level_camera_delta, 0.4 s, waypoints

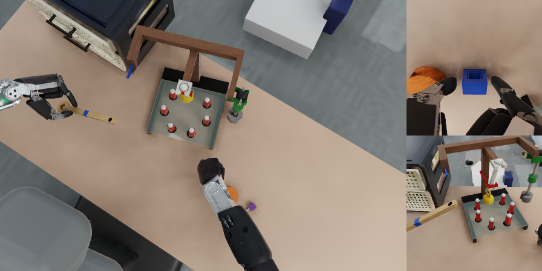R 48 1085 120, 22 97 14, -56 0 83, 45, tips 22 11 163, 10 67 151, -2 34 79, -16 33 80, -26 24 71. L -318 911 278, 56 79 -24, 39 1 92, 12, tips -23 30 159, -10 52 146, 2 34 81, 17 32 80, 27 23 72. Camera 1097, 1 97 23, 100 -1 0

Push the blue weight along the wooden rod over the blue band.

R501500500500500501455t500510498i500492499 L500500500500500500488t500500500
